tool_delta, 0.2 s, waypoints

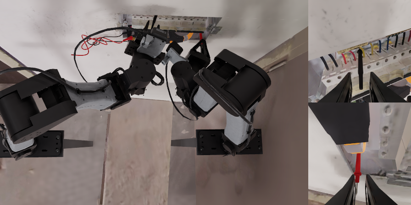R 223 891 315, 33 27 91, 16 -96 22, 17. L 57 777 321, 26 13 96, 94 18 -28, 27. Camera 918, 8 99 14, 100 -8 0

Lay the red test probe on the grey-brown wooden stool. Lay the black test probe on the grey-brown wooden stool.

R503494500502503499497 L500500500500500500496
